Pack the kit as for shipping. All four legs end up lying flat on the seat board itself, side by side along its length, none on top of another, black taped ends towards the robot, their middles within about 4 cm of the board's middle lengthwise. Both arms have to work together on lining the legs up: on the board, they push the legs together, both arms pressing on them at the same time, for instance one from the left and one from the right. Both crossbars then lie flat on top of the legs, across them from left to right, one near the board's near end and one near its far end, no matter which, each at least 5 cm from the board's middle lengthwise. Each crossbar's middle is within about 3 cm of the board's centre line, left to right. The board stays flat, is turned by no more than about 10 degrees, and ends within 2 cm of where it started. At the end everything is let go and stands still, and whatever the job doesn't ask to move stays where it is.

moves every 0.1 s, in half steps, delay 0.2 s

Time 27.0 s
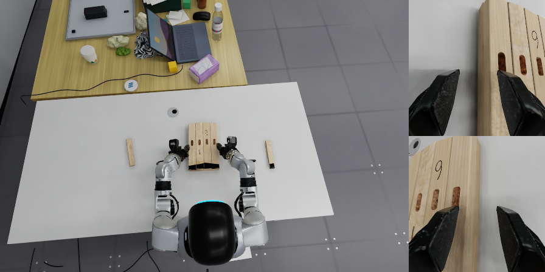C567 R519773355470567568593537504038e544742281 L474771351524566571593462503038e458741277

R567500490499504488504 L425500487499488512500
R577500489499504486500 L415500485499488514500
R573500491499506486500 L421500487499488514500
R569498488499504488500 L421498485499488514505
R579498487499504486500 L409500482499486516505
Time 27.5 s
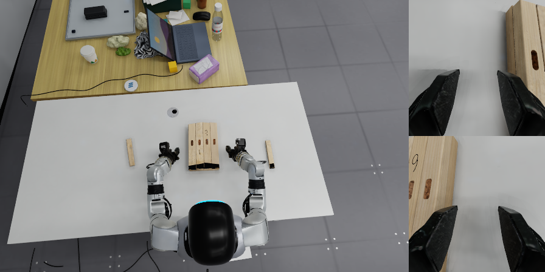C567 R532773352475570567596529505041e551742279 L460772348516568572595470507038e453741274

R577500489499506486500 L413500485499486514500
R575498489499506486500 L415498485499488514500
R583498487499506484500 L403498482499486518500
R585496489501506484500 L405498482499486518500
R583496487501504484505 L405498482499484518500
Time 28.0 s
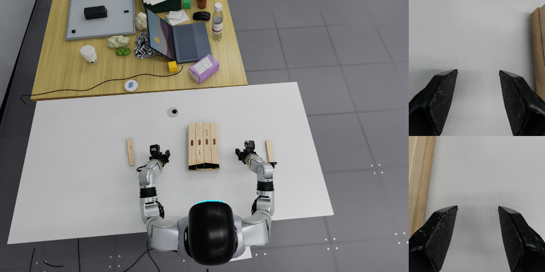C567 R545774348481574565598521506041e558740277 L448772344509570571597477510042e447740271

R589496486501504482505 L395498479499484518500
R587496487501506482500 L395498477501484518500
R585496489501506484500 L399496478501484520505
R585496489501506484500 L403496480501484518505
R585496489501506482500 L405494482501486518500
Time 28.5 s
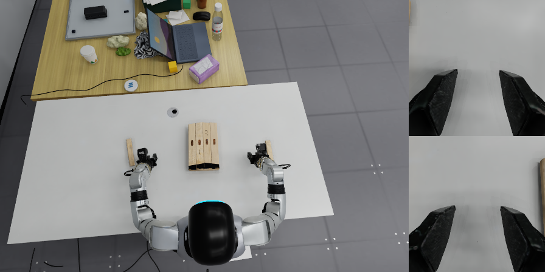C567 R557774344485576563599513508046e566736274 L433773340500571571598486515044e441737267

R571496492501506484500 L417494483501486516500
R562494496503508486500 L427492485501488516500
R558492496503508488500 L435492486499488514500
R556492498503508488500 L435492486499488514500
R552492499503508488500 L443492486499488512500
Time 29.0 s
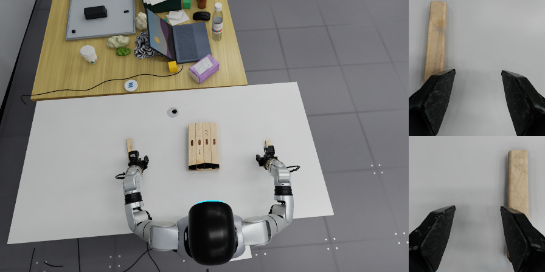C567 R566775342489578562599507508046e571733271 L423773338493570571598492518046e438736265

R550492499503508488500 L445492489501490512500
R550490497503506488500 L447492489501490512500
R550490497503506488500 L445492487499488512500
R548490497503508488500 L445490487499488512500
R544490501505508490500 L451490489499490512500
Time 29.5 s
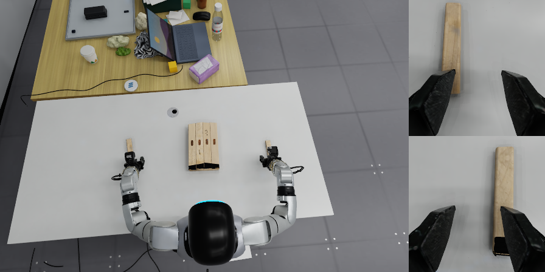C567 R570775341491579561599505509046e572732271 L419774337490570571598494519046e437735265

R538490500505508490500 L456488491501490510500
R536488502505508490500 L460490492501492510500
R534488502504508492500 L462488492501492510500
R534488502504508492500 L462488492499492510500
R534488502504508492500 L462490492499490510500
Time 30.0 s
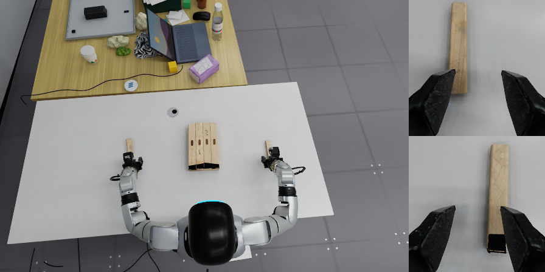C567 R571775341491579561600504509046e573731270 L418774337490570570598495520046e436734265

R528492504502506494500 L470492494500492506500
R516494503 L482494497502494504500
R510496501 L492498498
R504496502 L496496500
R500496502
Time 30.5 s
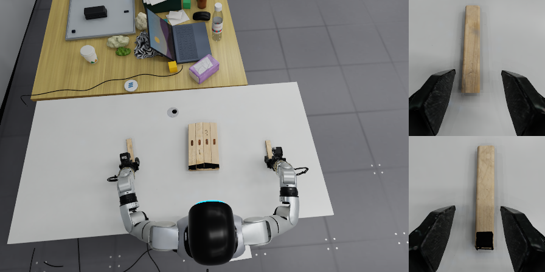C567 R576774341495578562600501506046e574731270 L413773336484570570597499524046e436734264

hold
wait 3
R505512516496500498500 L491514513494500500500
R510526531492502498500 L482526527490500497500
R512546527490502497500 L481542523490500499500
R509560513488502499500 L481554509490498501500
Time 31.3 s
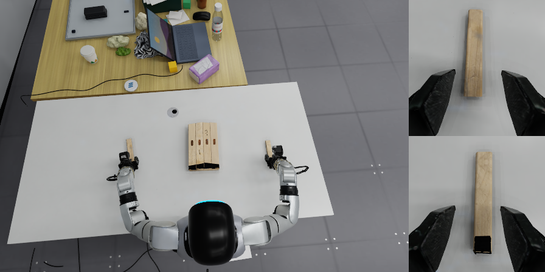C567 R577774345497578563600500506046e573730272 L412773339484570569597498524046e436733267

R504552502492500500500 L490546501494500502500
R502540500 L498534502
R498526498 L500520500
R496516500 L502512502
R494510502500498500471 L502504504500502502469
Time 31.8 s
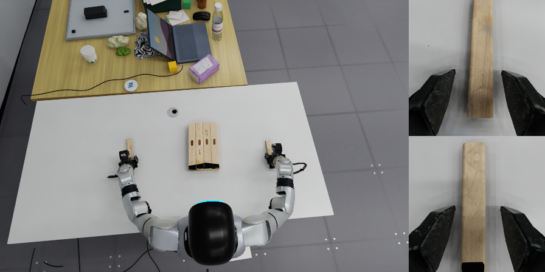C567 R578783346498581559600500504046e570730278 L410781340483573566597499525046e438731274

R494508500500498500471 L504500504500502502469
R492508500498498500483 L506500504500502500483
R492506498498498500493 L506500504500502500493
R492508498498498500493 L504500502500502500493
R492506498498498500493 L502500502500502500493
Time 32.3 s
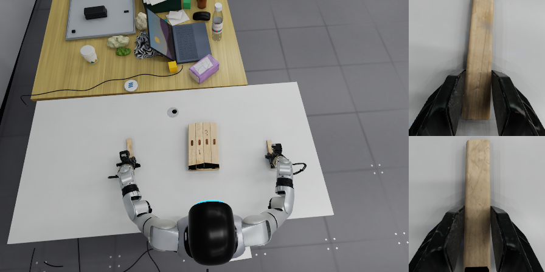C567 R579783347498580560600499504024e570730278 L410782340483573567597499525024e438731274

R496494496 L502488502
R496482496 L502476500
R498462498 L500458500
R504446500 L498446500
R504458502 L500462502
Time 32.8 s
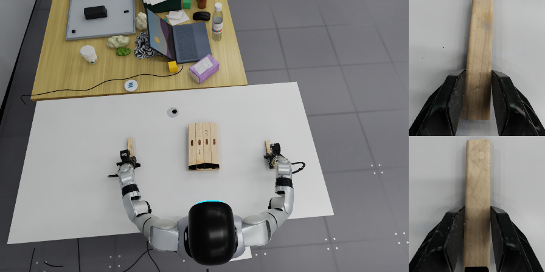C567 R577781346497581558600499507024e570730278 L410779340484573566597501523024e438731273

R502478502 L502482502
R504490502 L500496500
R506490504 L498494500
R508490504 L498494502
R508490504
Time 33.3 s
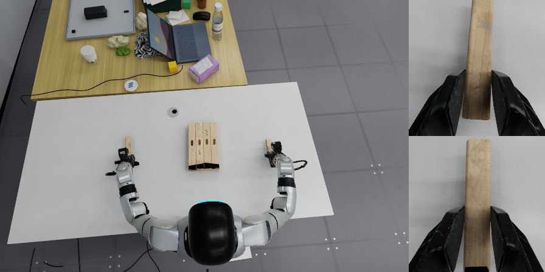C567 R576777346497582558600500507024e571728278 L410774341484573566597500523024e436730272

R504492504
R502496502
R502496502
hold
hold
